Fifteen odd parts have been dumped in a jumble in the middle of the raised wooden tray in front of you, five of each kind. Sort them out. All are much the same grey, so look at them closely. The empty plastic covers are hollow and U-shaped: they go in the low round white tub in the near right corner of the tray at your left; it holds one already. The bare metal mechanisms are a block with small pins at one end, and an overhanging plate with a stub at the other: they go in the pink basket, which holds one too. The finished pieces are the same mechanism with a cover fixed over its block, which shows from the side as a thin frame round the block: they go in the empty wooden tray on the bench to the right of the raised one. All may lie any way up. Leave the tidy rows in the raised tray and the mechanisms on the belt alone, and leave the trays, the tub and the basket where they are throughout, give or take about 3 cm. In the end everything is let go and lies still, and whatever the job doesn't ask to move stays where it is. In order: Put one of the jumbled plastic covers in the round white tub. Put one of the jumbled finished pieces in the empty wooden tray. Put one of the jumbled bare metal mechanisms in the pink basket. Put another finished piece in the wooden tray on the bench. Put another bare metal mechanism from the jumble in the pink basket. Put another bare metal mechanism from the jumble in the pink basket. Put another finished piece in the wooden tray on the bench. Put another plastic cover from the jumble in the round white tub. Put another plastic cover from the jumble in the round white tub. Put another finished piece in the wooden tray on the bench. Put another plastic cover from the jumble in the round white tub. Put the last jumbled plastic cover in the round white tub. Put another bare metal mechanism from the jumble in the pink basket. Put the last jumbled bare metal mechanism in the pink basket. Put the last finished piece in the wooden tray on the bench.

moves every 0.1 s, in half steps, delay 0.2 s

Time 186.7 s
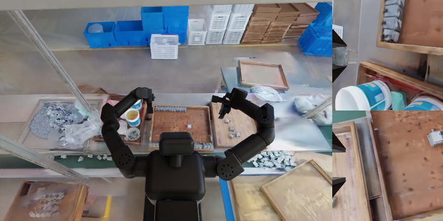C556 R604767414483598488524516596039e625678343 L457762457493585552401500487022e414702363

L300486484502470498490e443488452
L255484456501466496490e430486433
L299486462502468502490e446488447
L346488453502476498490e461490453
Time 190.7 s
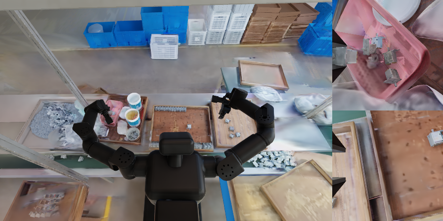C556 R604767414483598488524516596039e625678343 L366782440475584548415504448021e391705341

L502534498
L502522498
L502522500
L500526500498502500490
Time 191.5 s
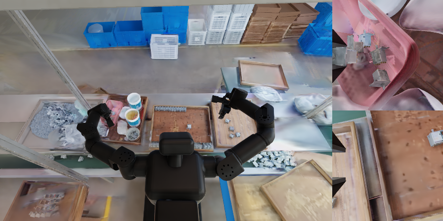C556 R604767414483598488524516596039e625678343 L366793440476584549413504451021e394709343

L502532498
L500520498
L500522498
L500526500
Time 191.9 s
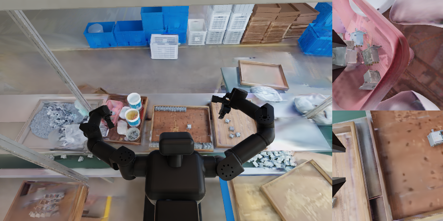C556 R604767414483598488524516596039e625678343 L365798440477584548412504452021e396712344

L502532498500504500490
L502528498
L500526498
L502524500
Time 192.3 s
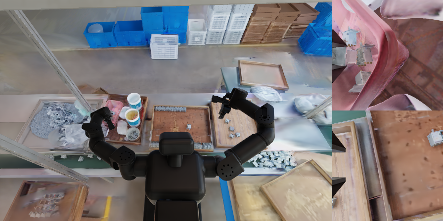C556 R604767414483598488524516596039e625678343 L365803440478584549412505453021e397714346

L500516498498500502514
L500508498498500502510
L500504500500500500507
hold
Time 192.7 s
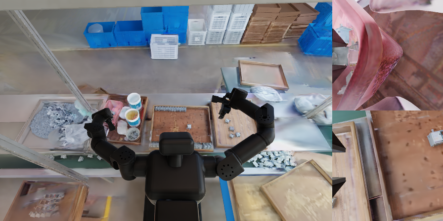C556 R604767414483598488524516596039e625678343 L366806440478584549412504453030e398715346

L506474489
L511446480
L507412491
L508398503
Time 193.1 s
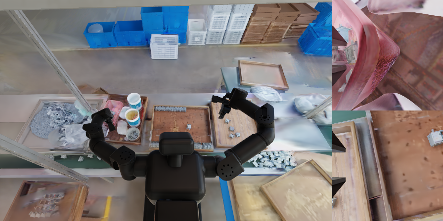C556 R604767414483598488524516596039e625678343 L366802437477585548412503452030e395712343

L505388509
L503388510
L501432510
L501474508
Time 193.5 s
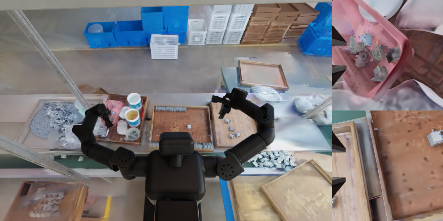C556 R604767414483598488524516596039e625678343 L367782436477585548412503453030e389705337

hold
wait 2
R484504504500498498500e493500509
R441520513503494493500e478504527
R379542515507488491500e459510552
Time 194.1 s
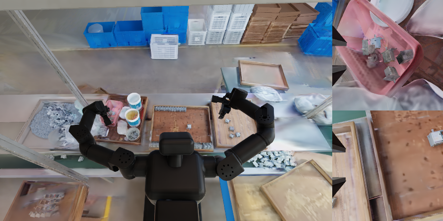C556 R604767414484598489525515596039e624678345 L367778437478584549412504453030e388703336

R331560502508482489500e441520567
R307568477508476487500e428532573
R303568450506472489500e423542570
R323558435507472491500e426548559
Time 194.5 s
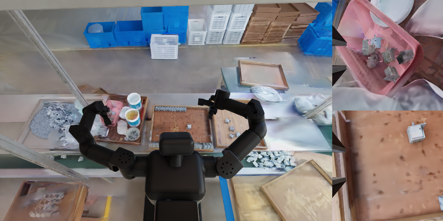C556 R575777416495600495516505599039e614682355 L367778437478584549412504453030e388703336

R359542433505476495500e438544543
R410522450502484498500e461530524
R464508477500492500500e483514510
R491502495
